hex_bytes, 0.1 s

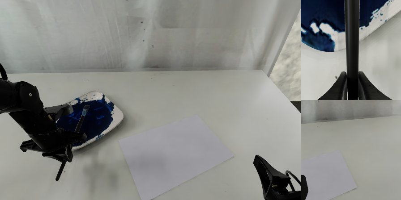R 244 321 183, -10 28 96, 99 9 8, 100. L -249 441 282, 14 99 0, 99 -14 4, 9. Camera 486, -2 65 76, 100 4 0

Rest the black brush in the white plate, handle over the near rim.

800800800800800800000800800800800800800FFF
